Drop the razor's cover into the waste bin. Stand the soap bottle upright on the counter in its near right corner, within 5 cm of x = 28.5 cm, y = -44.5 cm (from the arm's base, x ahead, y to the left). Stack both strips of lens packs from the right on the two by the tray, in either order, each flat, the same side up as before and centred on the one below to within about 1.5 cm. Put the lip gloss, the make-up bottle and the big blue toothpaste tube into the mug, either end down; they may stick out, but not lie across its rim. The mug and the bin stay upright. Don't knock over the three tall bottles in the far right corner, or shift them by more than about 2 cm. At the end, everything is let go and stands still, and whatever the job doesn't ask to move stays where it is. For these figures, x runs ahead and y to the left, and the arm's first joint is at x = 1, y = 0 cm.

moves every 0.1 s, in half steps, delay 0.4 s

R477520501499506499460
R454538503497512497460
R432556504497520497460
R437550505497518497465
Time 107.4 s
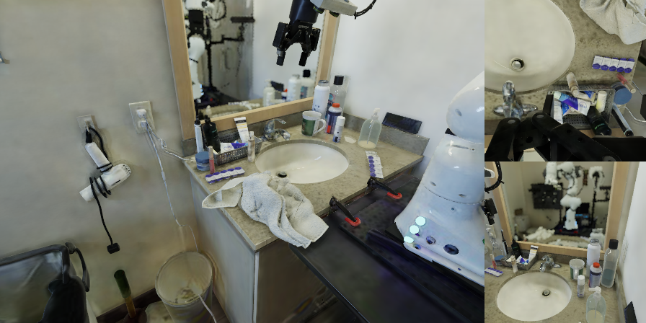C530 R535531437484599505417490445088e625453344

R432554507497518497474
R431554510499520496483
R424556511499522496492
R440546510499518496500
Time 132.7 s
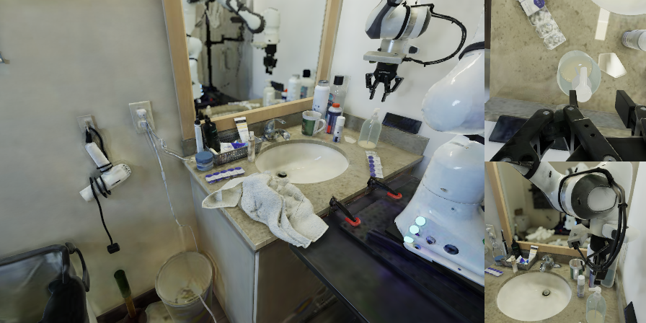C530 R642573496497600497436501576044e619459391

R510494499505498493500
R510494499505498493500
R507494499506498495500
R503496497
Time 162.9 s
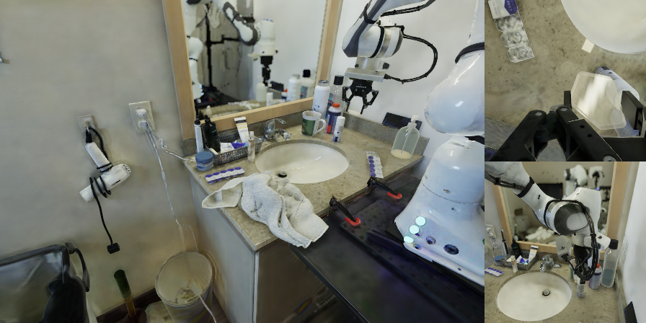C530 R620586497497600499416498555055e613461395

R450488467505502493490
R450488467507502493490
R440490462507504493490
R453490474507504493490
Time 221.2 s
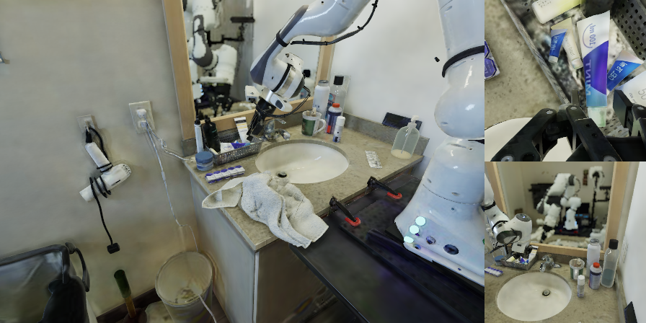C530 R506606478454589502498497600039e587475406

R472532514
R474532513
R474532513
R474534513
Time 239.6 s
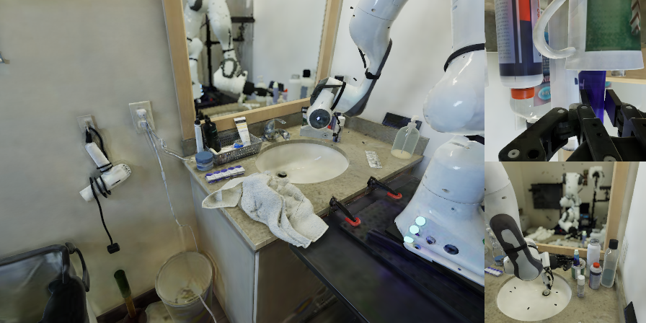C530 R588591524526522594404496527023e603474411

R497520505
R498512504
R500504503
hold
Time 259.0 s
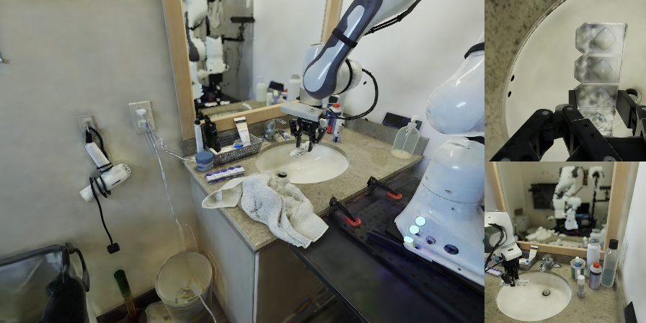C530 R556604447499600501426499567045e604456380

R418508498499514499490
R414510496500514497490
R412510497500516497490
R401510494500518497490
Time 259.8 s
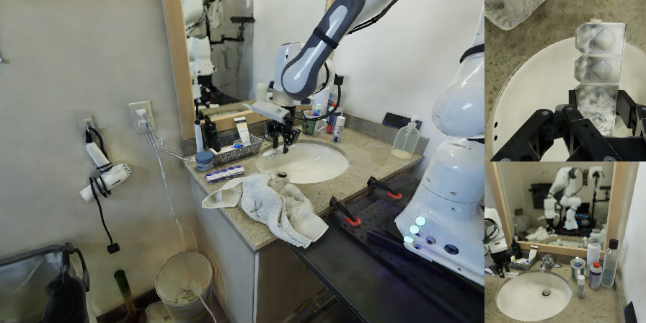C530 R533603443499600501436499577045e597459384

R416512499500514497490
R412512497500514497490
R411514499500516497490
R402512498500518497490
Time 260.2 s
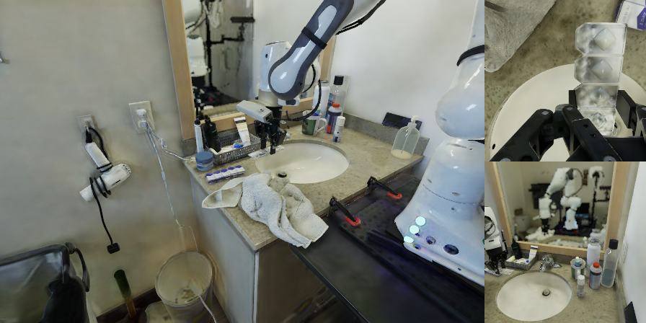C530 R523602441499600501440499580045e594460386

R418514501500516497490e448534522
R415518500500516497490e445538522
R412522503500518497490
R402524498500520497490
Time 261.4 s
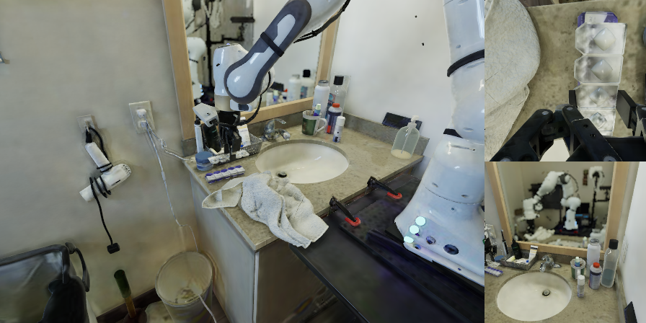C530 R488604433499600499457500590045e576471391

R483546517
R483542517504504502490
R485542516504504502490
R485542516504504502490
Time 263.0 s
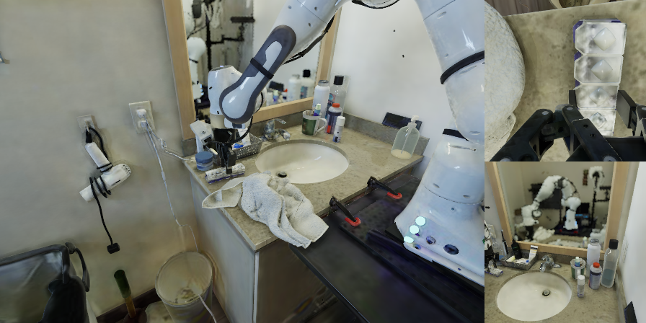C530 R485618434501600499459501591045e569480396

hold
R501496499
R503496497
R503496497
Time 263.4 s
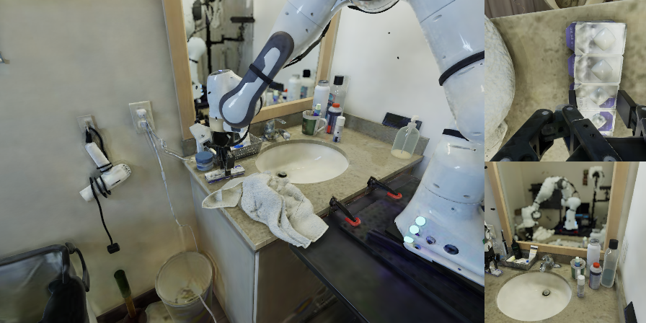C530 R483621435500600500459500591045e567482397

R503496497
R503496497
R503496497
R503496497
R504496499
R504496499
R504496499
R504496499
R504496499
R504498499
R504498499
R504500499
R503500497
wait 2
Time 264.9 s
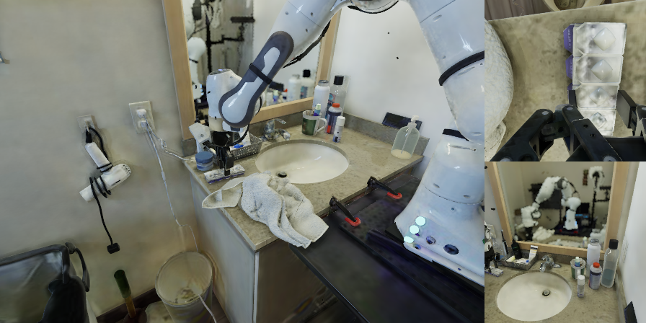C530 R483621435500600501459499591045e567482397

hold
hold
hold
R500500500499500501514
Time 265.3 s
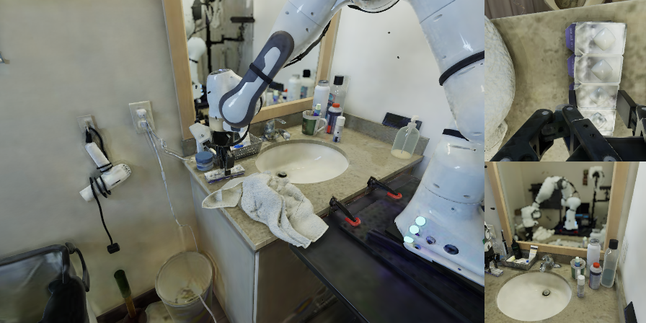C530 R483621435500600501459500591045e567482397

R500500500499500501513
R500500500499500501513
R500500500499500501507
R500464500
R499428499
R493394493
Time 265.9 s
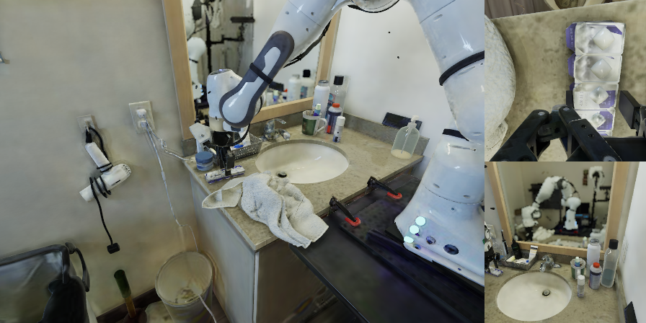C530 R483621435500600501459500591055e568481397

R492372485
R487362477
R482362471
R487404477
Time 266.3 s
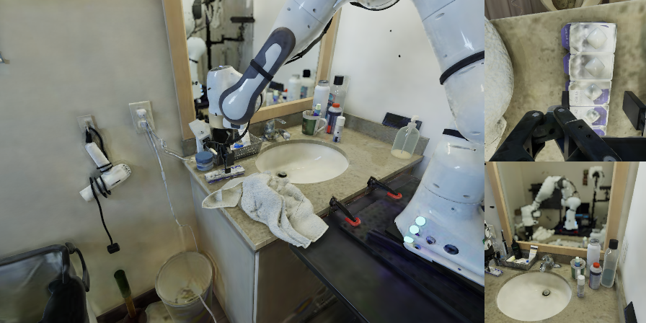C530 R483616436499600501460498591058e569479396

R491446484
R496484493
R498504494495498497500
R496510496493498498500
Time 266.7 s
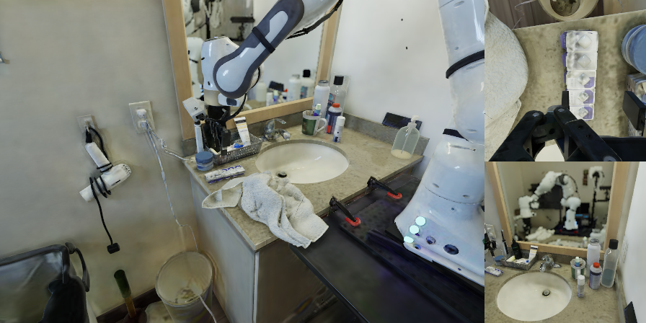C530 R480597434499600502460497592058e574472391

R495508497
R492506499
R490502504
R490500504
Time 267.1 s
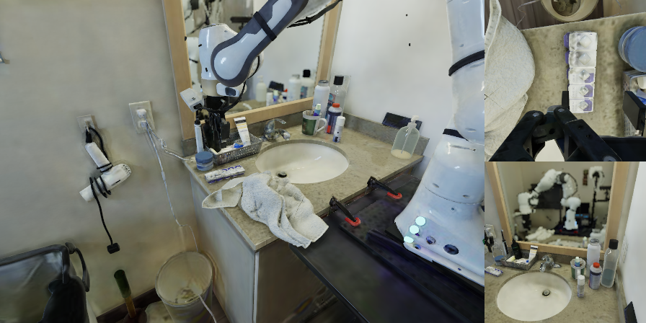C530 R480592432500600502460498592058e577469388

R491498502
R496500501
R499500499
hold
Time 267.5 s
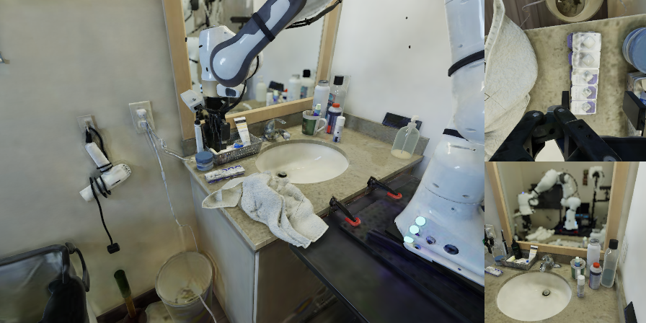C530 R480593432500600500459500591058e576470389

hold
hold
hold
hold
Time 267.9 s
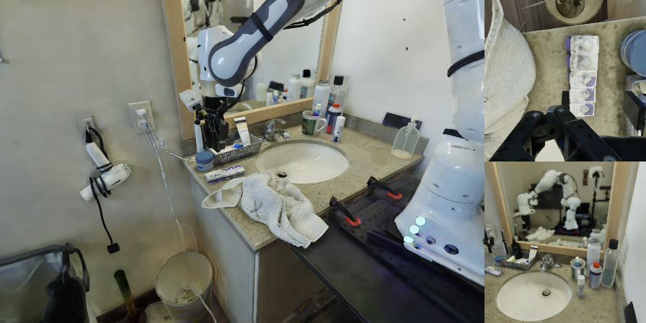C530 R479593432500600500459500591058e576470389

hold
hold
hold
hold
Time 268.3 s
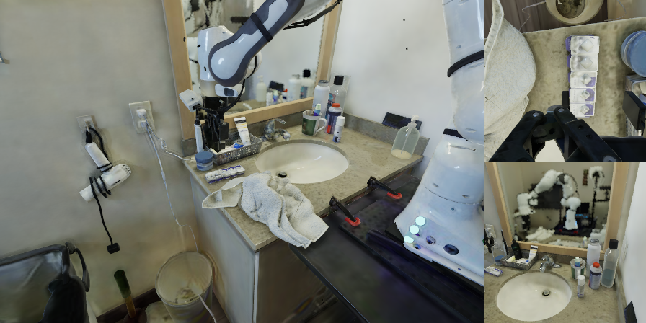C530 R479593432500600500459500591058e575470389

hold
hold
hold
hold
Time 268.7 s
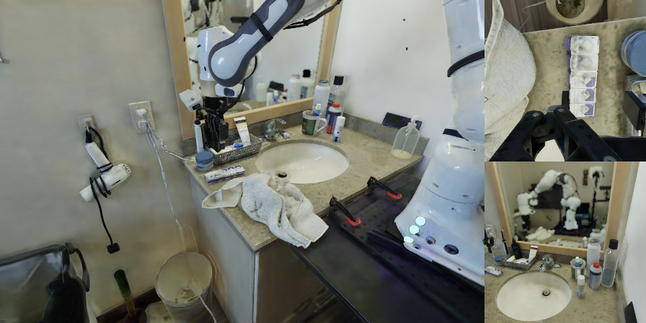C530 R479593432500600500459500591058e575470389

done
